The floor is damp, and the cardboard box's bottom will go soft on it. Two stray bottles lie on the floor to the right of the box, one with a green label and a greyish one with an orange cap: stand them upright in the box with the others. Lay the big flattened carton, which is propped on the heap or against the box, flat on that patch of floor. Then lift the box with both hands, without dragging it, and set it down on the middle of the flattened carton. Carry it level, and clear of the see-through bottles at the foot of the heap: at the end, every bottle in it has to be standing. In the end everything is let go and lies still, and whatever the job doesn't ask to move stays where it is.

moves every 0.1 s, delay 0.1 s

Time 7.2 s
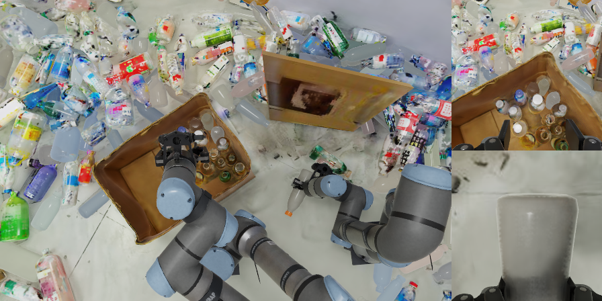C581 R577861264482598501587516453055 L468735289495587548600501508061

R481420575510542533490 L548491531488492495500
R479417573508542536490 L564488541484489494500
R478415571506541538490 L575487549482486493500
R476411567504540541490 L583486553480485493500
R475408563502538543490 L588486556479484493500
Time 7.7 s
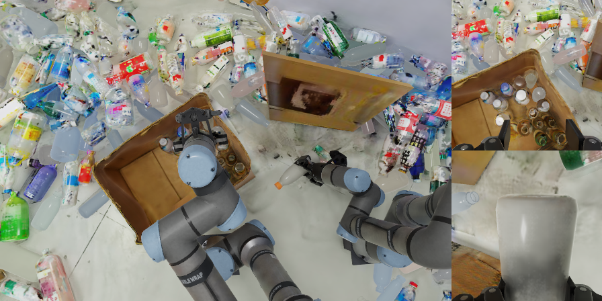C581 R571837286455586523549546426055 L482732298497593536599497517061

R473405559500535545490 L590486556478484494500
R472404556499533547490 L591487556478484495500
R468405553497530548490 L589492555479485496500
R464407552495528550490 L586497553481486497500
R457411550494525551490 L577506548484488498500
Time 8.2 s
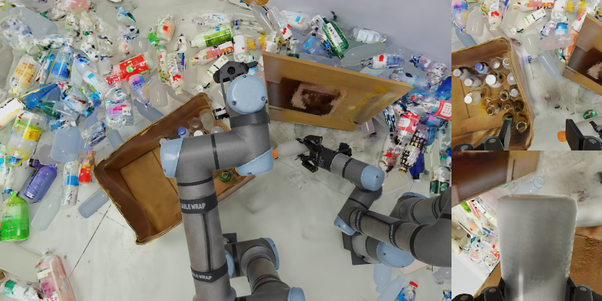C581 R562809304433560545495556417055 L508728315499599514594496534061

R450415549493522552490 L570513543487490498500
R443420548492518553490 L554516533490493499500
R437425547491515554490 L541516525493495499500
R435428543492511551490 L527512516496497499500
R437430540492509549490 L516508509
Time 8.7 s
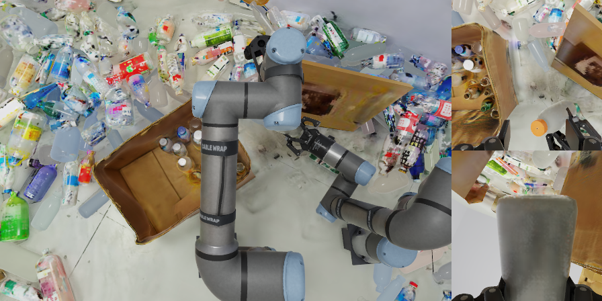C581 R547784319422523559450535420055 L527731326500600501590499543061

R445432533493506542490 L509504505
R454434527494504535490 L505502502
R467445519496502525490 L503501501
R477455513497501518490
R486470508498501511490
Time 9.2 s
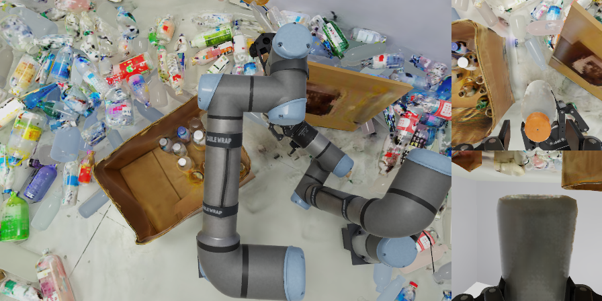C581 R532764329423495563436505423055 L530732328501600500590499544061

R492482504499500506490
R495490502500500503490
R498494501
R499496500
R499498500
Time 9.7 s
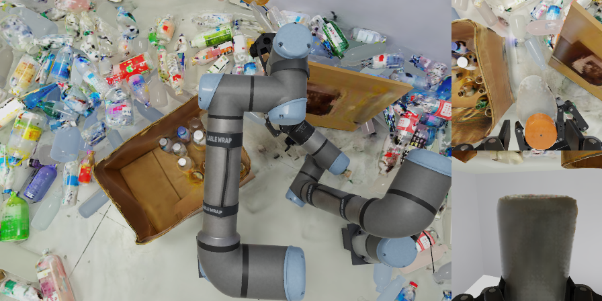C581 R529759330424490564436500423055 L530732328501600500590499544061

hold
hold
L499500500500500500460
L499500500500500500460
L499500500500500500460
hold
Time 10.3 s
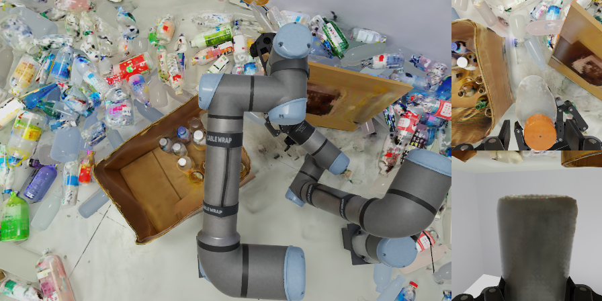C581 R529758330423490564436500423055 L530732328501600500590499544054

L500500500500500500460
L500500500500500500469
L499500500500500500474
L499500500500500500474
R500499500500500500533 L499500500500500500474
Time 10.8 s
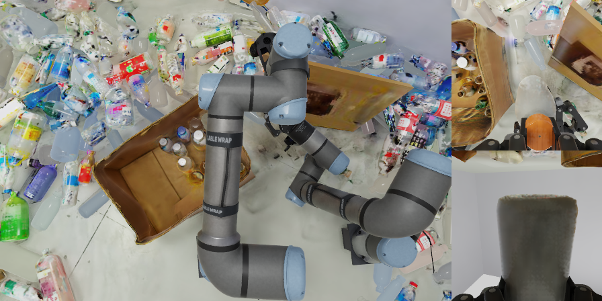C581 R529758330423490564436500423055 L531732328501600500590499544026

R500499500500500500533
R500499500500500500533 L499499500
R500499499500500500533
R507501495499500499528 L493499500
R514504491498500498513 L487500500
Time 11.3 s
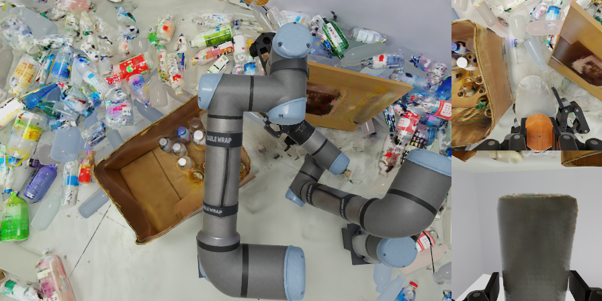C581 R529758330423490564436500423081 L530732328501600500590499544026

R534512480496500495500 L469500497
R551519471494500492500 L454500493
R568528465490500487500 L440500479
R581535462487500483500 L430500466
R589542463484499479500 L425500449
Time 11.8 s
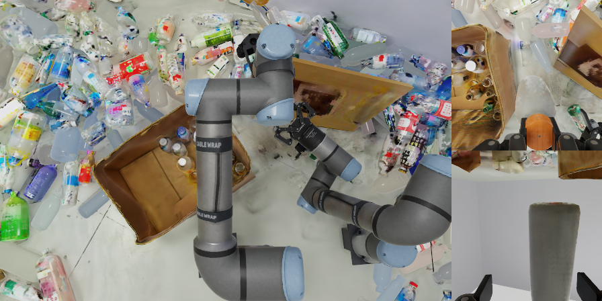C581 R539761324423497564436501423087 L520732327501600500590499544026

R594547464482499476500 L423501436
R596551465480499474500 L423504428
R597553466479499473500 L423507423
R594558467479499472500 L425514421
R591563468478498472500 L426520421
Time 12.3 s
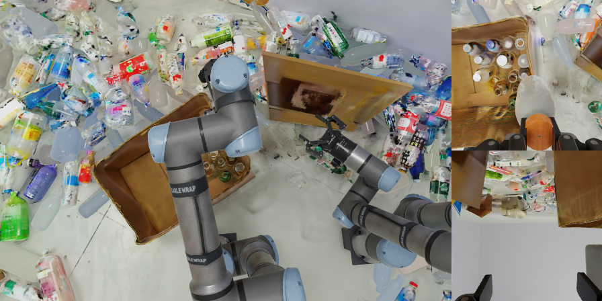C581 R567774314426528561437502422087 L497733309501600500590499544026

R583571470478498472500 L428529422
R576578472478498472500 L429536423
R566587476478498472500 L430543424
R558594478478498472500 L431548425
R551600481478498472500 L434553428
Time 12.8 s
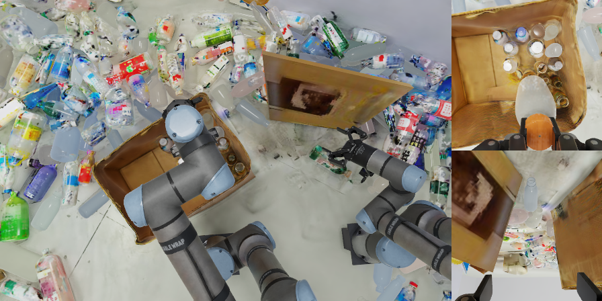C581 R590795306438560550439503420087 L474741286501600500590499544026

R546604482477497472500 L437557431
R544607483477497472500 L446565440
R542608483478497473500 L453572448
R539608485479498474500 L465582461
R536608486481498476500 L475591471
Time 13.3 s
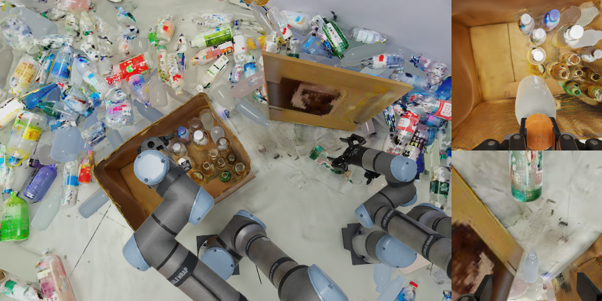C581 R604826301458585531442502418087 L456759267501600500590499544026

R530606488484498480500 L485600481
R525604490487498484500 L492606489
R518587493491499489500 L497610493
R513571495494499492500 L499612496
R509547496496500495500 L501611497
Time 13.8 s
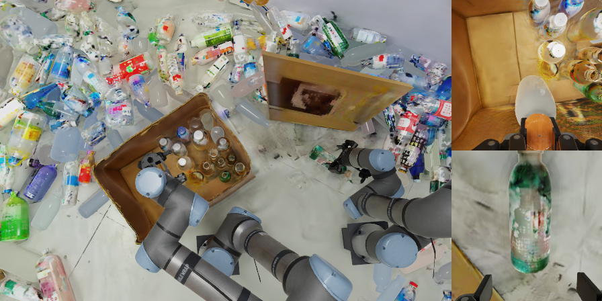C581 R612857298475596516444500417087 L450788261501600500590499544026

R506529497498500497500 L502609498
R504516498 L503600498
R502508499 L503592498
R501504499 L503577498
R501502500 L503564498
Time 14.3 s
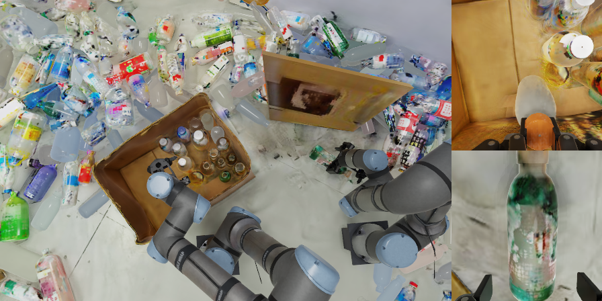C581 R614866298478597514444500417087 L450820261501600500590499544026

L502547499
L502533499
L502521499
L502512499
L502507499
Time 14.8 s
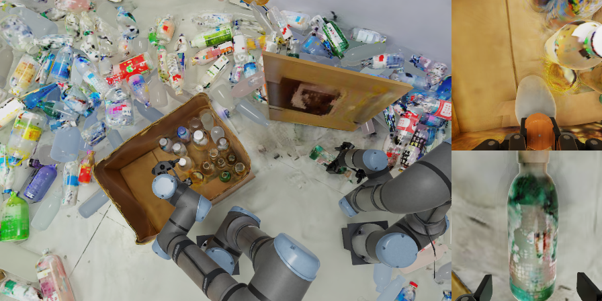C581 R614866298478597514444500417087 L450833261501600500590499544026

L501504499
L501502499
hold
hold
hold
R500505499 L501501500499500500536
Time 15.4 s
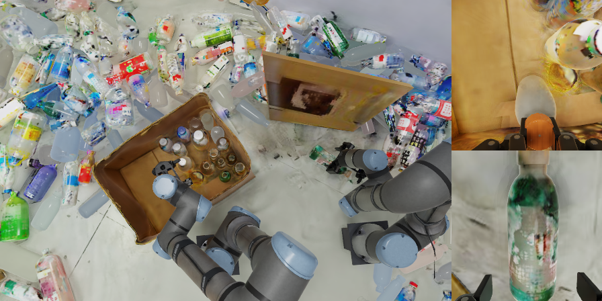C581 R614866298479597514444500417087 L450834261501600500590499544026

R500509499 L501501500499500500536
R500520499 L501501500499500500536
R500530499 L501501500500500500536
R500538500 L500501500500500500528
R500543500 L500500501500500500512
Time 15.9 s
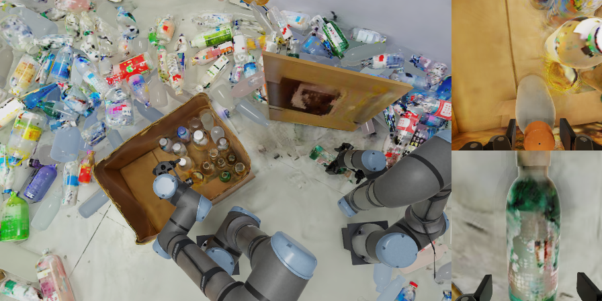C581 R614871297479597514444500417087 L451835260501600500590499544056

R500538500
R500532500
R500522500
R500513500
R500507500
